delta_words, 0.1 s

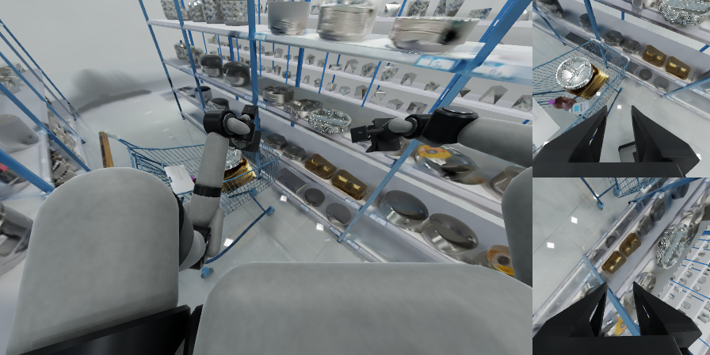R 360 341 494, -3 84 55, -4 -55 83, 40. L -53 359 524, 18 71 68, 96 0 -27, 37. Base. Camera 481, 0 71 70, 100 0 0

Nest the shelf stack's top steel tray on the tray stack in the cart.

R right 0 tipaway 0 open 1 L tipaway 0 close 1 B510500500
